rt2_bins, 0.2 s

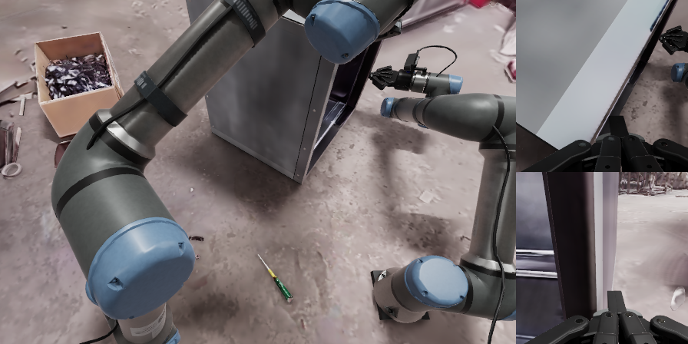R 789 -389 173, 46 86 -22, 88 -47 0, 0. L 403 -156 575, 57 -5 -82, -8 -100 1, 0. Camera -143 47 938, 53 -1 -85, 0 -100 1

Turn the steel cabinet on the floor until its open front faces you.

0 126 129 128 129 128 127 255 128 131 128 129 128 127 253
